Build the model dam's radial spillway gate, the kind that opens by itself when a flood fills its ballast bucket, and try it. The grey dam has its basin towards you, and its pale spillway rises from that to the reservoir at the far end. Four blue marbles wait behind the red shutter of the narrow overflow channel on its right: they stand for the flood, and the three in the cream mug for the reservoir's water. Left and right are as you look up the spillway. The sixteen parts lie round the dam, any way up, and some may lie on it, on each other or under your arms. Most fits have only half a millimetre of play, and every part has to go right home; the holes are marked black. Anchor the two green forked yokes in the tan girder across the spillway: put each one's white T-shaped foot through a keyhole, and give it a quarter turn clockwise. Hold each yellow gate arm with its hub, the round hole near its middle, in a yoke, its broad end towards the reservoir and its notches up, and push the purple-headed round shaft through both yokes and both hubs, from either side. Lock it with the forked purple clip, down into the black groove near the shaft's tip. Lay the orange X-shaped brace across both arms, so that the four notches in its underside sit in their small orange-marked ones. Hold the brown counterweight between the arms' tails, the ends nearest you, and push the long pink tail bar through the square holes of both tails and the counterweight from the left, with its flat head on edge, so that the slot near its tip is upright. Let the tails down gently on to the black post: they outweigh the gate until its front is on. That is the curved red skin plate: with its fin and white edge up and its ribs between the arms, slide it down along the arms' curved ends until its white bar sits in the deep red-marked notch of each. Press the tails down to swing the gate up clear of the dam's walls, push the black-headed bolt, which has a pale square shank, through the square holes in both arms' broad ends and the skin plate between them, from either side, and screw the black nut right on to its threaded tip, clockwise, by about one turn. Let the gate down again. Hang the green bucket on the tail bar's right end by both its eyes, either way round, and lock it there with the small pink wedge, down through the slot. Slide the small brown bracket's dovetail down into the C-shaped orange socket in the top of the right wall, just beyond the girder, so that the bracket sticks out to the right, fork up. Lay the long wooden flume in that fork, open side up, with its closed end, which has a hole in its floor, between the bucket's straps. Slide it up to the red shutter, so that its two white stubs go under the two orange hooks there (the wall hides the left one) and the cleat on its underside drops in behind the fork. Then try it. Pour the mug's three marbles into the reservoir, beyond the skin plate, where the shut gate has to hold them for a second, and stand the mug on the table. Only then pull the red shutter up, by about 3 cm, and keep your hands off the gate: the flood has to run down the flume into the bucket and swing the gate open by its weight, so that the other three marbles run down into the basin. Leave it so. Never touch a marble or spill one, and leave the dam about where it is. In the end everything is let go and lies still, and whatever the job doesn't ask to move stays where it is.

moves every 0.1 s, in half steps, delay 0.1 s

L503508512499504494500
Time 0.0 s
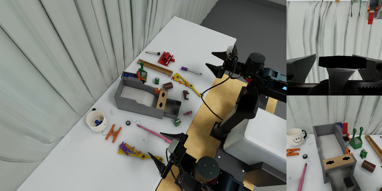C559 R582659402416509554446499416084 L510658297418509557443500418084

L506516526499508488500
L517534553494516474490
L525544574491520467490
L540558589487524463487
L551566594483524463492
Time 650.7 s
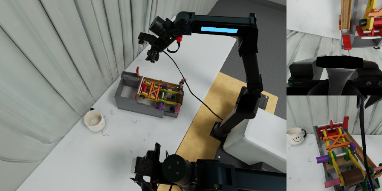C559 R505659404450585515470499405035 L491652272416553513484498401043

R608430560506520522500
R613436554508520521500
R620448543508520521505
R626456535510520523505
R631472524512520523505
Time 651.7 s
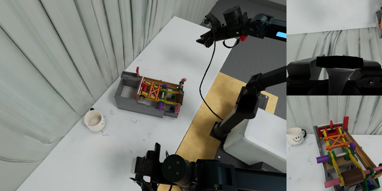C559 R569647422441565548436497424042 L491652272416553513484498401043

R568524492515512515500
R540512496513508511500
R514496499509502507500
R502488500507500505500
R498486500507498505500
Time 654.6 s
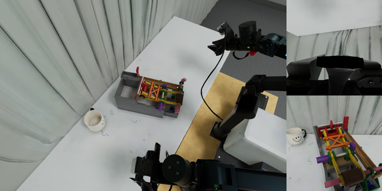C559 R586655421442556560427497432042 L491652272416553513484498401043

R498486500504498504500
R498484500504498504500
R498484500504498504500
R498486500504498504500
R498484500504498504500
R496484500504498504500
R496484500504498504500
R498484500506498503500
R498484500506498503500
R496484500506498503500
R496486500504498504500
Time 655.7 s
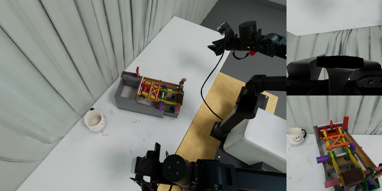C559 R586655421442556560427497432042 L491652272416553513484498401043

R498486500504498504500
R498486500504498504500
R498486500504498504500
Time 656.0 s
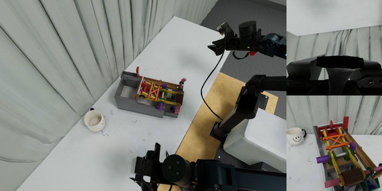C559 R586655421442556560427497432042 L491652272416553513484498401043

done
